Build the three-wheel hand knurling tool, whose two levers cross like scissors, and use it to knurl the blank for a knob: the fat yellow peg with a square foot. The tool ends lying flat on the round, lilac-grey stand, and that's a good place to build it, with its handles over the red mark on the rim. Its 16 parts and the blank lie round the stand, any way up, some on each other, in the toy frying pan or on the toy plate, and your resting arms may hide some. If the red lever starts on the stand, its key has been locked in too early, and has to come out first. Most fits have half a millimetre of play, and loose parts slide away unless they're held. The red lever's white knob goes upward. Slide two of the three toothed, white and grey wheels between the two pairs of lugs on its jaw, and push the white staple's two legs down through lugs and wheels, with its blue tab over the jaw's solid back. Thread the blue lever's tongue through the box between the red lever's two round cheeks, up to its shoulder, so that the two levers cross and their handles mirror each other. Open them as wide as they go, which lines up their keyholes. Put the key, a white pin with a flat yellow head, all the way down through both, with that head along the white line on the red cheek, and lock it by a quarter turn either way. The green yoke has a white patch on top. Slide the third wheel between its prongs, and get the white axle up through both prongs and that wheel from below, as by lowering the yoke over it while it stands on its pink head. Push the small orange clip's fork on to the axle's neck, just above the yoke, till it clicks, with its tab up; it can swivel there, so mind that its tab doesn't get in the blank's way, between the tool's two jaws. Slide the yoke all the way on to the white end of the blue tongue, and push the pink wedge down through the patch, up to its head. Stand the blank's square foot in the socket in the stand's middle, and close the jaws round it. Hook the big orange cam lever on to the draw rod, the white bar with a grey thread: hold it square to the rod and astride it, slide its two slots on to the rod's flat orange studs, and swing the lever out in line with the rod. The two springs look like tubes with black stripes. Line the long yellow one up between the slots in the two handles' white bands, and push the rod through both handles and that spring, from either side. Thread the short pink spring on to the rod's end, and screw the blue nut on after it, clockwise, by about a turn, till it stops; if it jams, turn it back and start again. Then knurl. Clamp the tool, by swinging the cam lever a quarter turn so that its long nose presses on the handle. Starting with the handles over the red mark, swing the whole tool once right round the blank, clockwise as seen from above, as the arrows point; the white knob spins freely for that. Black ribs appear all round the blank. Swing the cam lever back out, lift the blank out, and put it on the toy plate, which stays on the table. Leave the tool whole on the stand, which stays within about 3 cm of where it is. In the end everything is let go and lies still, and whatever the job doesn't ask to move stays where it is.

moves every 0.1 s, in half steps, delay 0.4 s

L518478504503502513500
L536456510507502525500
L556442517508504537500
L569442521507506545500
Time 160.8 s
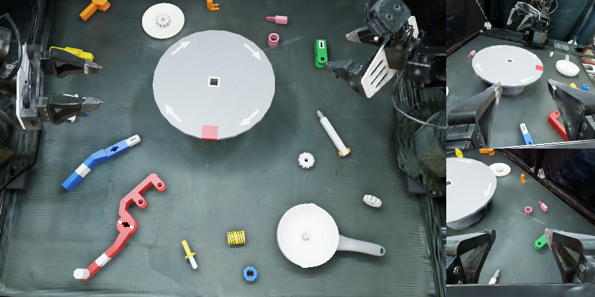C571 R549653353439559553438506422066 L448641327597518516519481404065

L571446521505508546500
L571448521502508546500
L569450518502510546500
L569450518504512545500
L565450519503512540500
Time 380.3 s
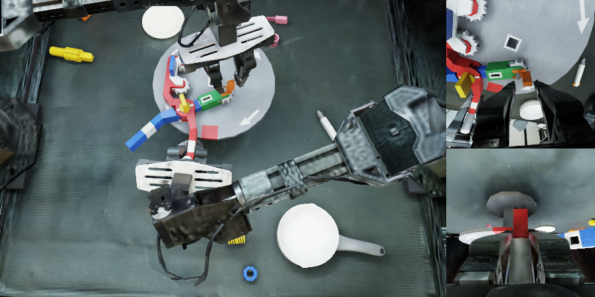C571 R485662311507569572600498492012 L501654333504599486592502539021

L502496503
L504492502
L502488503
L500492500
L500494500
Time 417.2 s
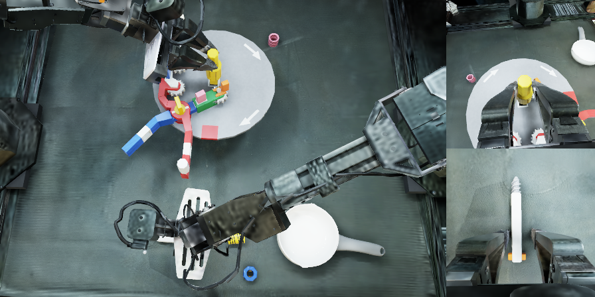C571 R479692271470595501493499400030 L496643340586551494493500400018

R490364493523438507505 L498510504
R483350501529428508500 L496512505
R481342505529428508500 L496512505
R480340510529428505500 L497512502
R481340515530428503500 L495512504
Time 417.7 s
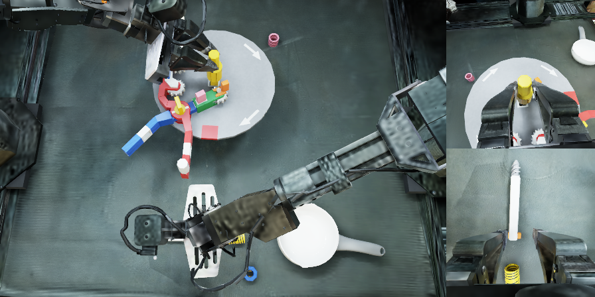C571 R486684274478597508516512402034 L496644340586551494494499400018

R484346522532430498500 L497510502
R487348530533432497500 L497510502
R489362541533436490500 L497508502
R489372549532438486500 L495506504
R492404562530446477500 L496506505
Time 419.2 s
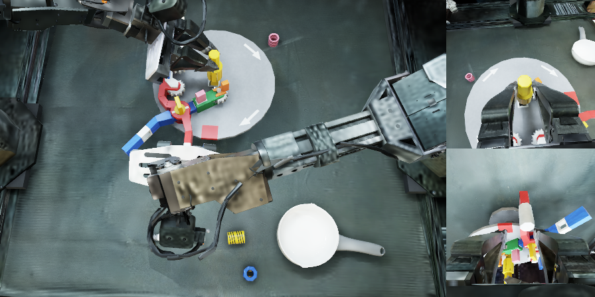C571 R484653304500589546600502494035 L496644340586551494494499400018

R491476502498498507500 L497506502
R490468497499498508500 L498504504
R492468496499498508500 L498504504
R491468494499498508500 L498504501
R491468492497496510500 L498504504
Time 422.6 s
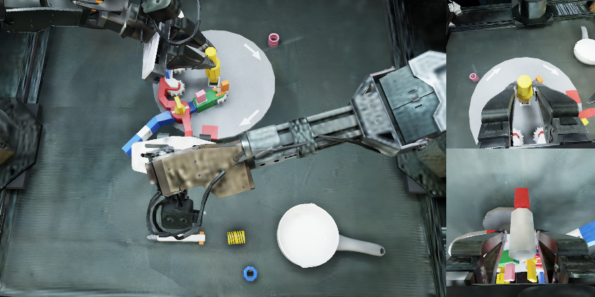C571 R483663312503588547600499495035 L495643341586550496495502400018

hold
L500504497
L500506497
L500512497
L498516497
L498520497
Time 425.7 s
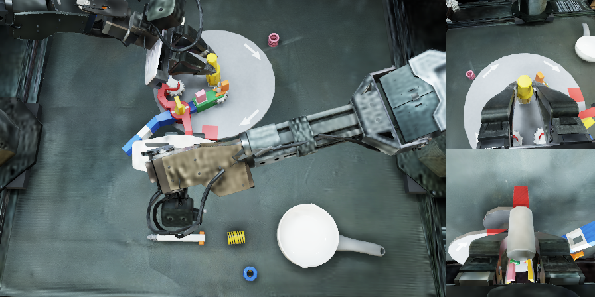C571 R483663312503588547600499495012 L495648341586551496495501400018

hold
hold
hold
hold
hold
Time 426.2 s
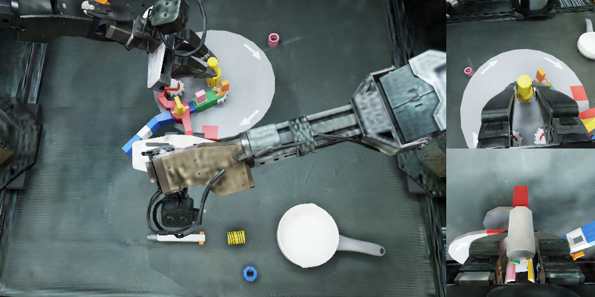C571 R483663312503588547600499495012 L495651341585553496495501400018

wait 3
L498498501500500500514
L500498500500500500513
L500496500500500500511
hold
L501494502
L501496502
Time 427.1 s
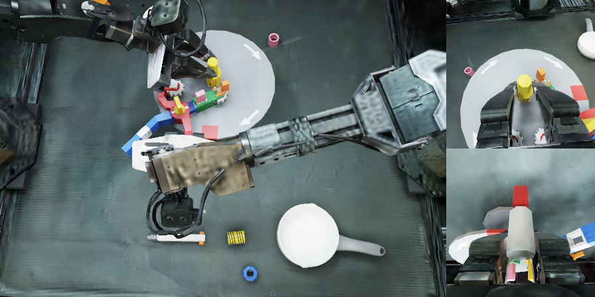C571 R483663312503588547600499495012 L495651341585553496495501400028

L501494502
L484474502
L467454503
L454442505497498500500
L449444509493496500500
L448472525470478507500
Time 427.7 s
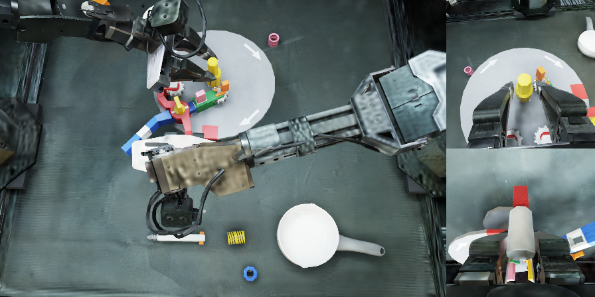C571 R483663312503588547600499495012 L494650341585553496495501400030

L448498540450460513500
L443520554441450518500
L441528558441446518500
R509500498 L439534559441444518500
R520502500 L438536560442442519500
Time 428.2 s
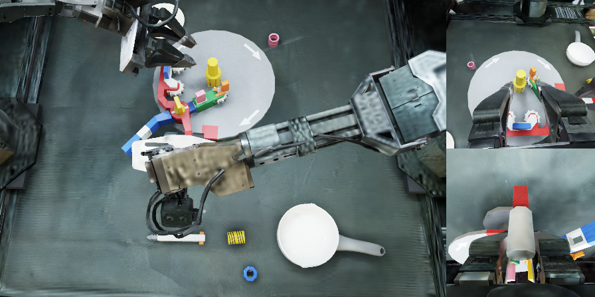C571 R483663312503588547600499495012 L484639343584554497508481402030

R530500500 L437540559445442520500
R534498499 L435542560445440520500
R534498499 L435540557446438519500
R537498499 L435542560447436520500
R537498499 L437544559449434519500
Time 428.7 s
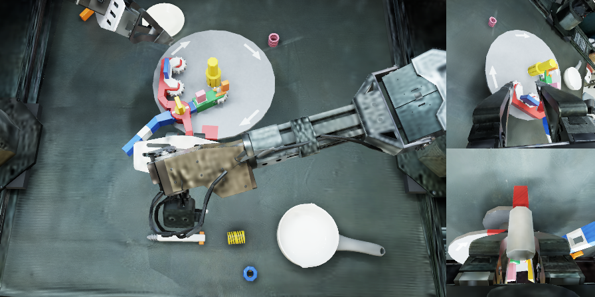C571 R484663312502588548600500496012 L472645356576565504552443436030

R537498499497504500490 L437546559452434519500
R536498498 L439544559453432518500
R536498498 L439542559453432518500
R526498498 L439540562456430518500
R517496499 L440538563458430517500
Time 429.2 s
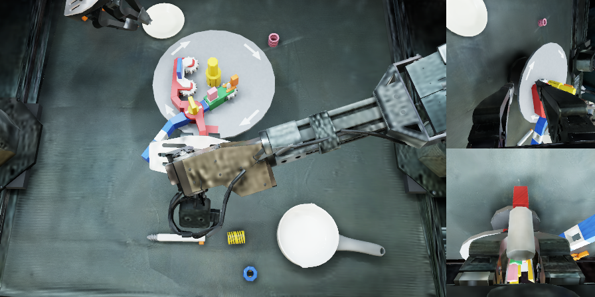C571 R490663312503588548600499496012 L458653368563577509578437500030

R510498497 L441540561461428518500
R509496498 L441540561462426519500
R506498498 L441540561465426520500
R503498500 L439540559465426520500
L438542557467424520500
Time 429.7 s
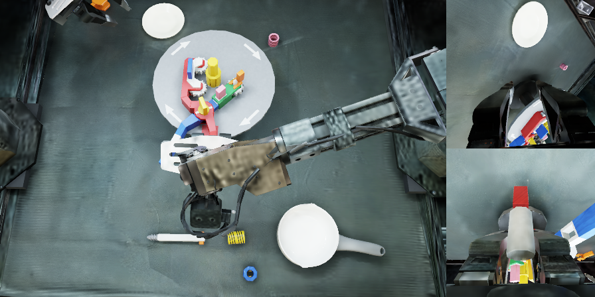C571 R494663312503588548600499495012 L444662379546588510566459563030

L438542557471424522500
L438544557473424523500
L439546555474424525500
L439546552478422524500
L442546552482422526500
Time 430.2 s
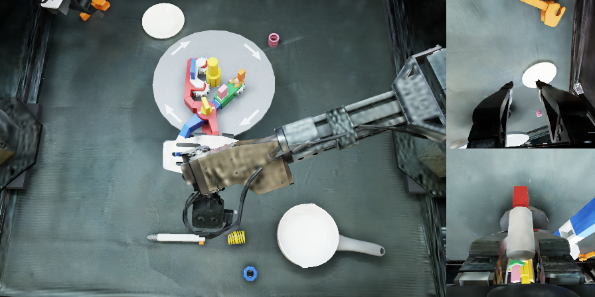C571 R495663312504588547600499494012 L431670391527596507517488598030

L452544542485432527500
L460538533488442524500
L476524518492468516500
L486512508496488508500
L491508504
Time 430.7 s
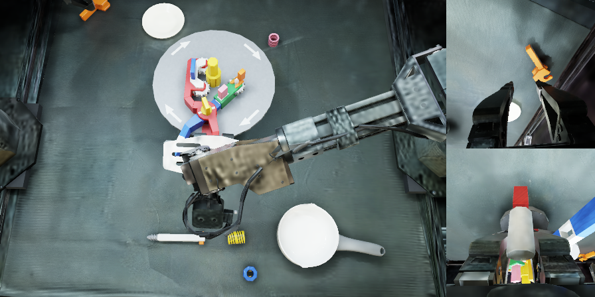C571 R495663312504588547600499494012 L419679400507600501457502590030

L494504505
L494504505
L494504505
L494504502
L497502502
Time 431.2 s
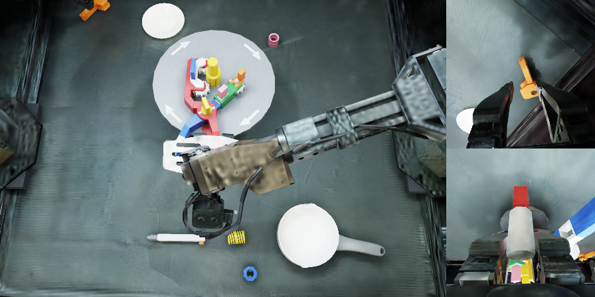C571 R495663312503588547600499494012 L417681402501600498445502584030

hold
hold
hold
hold
R500500500500500500514 L509500511510488493516
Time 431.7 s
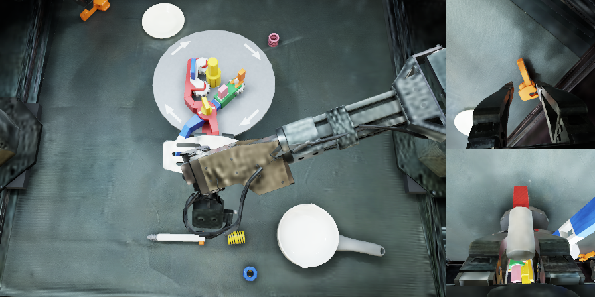C571 R495663312503588547600499494012 L416682402500600498445502583030

R501500502500500500514 L517502519516476485516
R500482490500500500511 L523504520520470480509
R501470479 L524502522521470479500
R495446481496502505500 L523500520520472480500
R494430479493502513500 L523500517518474481500
R483416491483508521505 L516500508511484489500
R474408495474514525505 L509500498506494495500
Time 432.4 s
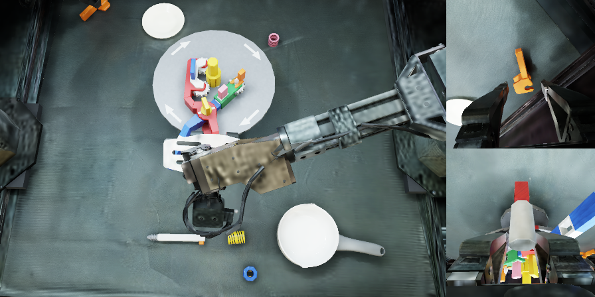C571 R495660312504588548600499494024 L420683407509599509432499573046

R453452501461526518500 L507498492
R434494510452536509500 L506498491
R434544513456534498500 L504498489
R441574512463528491500 L506498491
R455574504469520489500 L505498494
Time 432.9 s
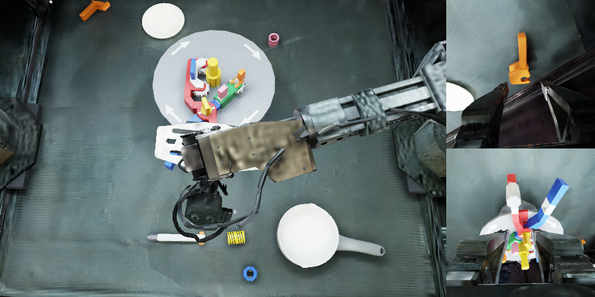C571 R492643307494594534598512486028 L422684410514597519423499563046

R464566500474516489500 L502500496
R478544501482510493500
R488528501491506494500
R492516503496504498500
R494514502
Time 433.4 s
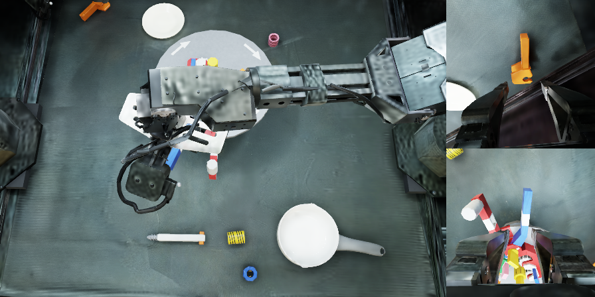C571 R481652309502600509594502465028 L422683409515597519423499564046

R495516504
R495516504
R496512505
R496508505
R498506504
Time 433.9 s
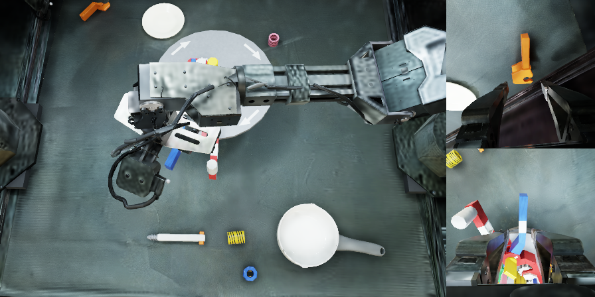C571 R480653308503600506593499463028 L422683409515597519423499564046

R499502498
hold
hold
R500514503 L502516503
R499532506 L505532506499496498500
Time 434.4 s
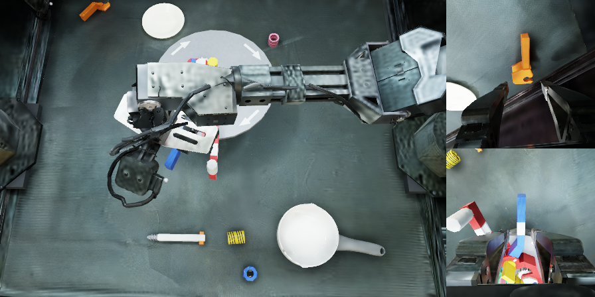C571 R479655309504600505593499462028 L422683409515597519423499564046

R503542508 L506542508
R505544506 L505546506
R505526504 L504530502
R506510501 L501516502
R506500501 L500510500
R504498502 L500508500
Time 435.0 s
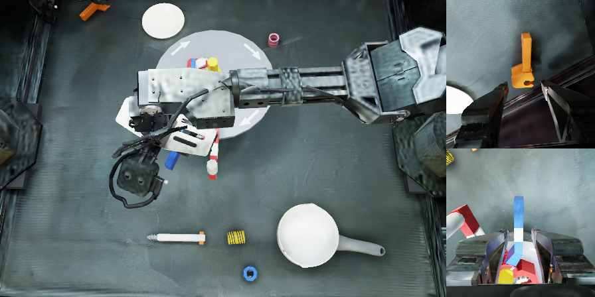C571 R479661310503600505593499462028 L423688410515597520423499563046

R506498501 L498506501
R506498501 L500506500
R504496502 L500504500
R503496500
R500494500
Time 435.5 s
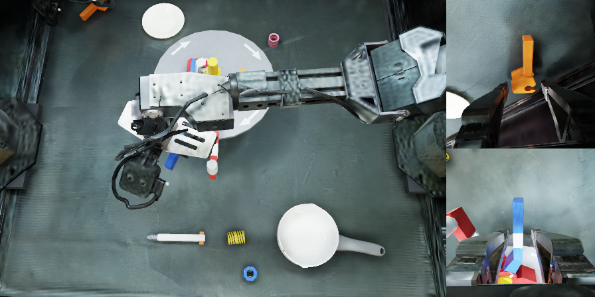C571 R479663310504600505593499462028 L424690411515597519423499563046

R498492501
R498490501
R499494498 L501498504
hold
hold
